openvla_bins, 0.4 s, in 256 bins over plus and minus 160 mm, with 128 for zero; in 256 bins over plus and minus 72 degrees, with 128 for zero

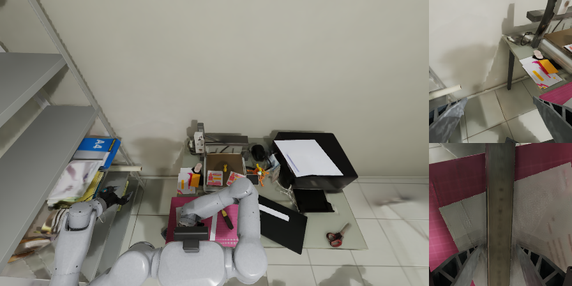R -131 517 1122, -2 62 78, -98 -15 9, 40. L -485 260 995, 26 -19 94, 93 29 -20, 83. Camera 1219, 2 -63 -78

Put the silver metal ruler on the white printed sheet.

131 117 115 128 128 128 124 128 128 128 128 128 128 255
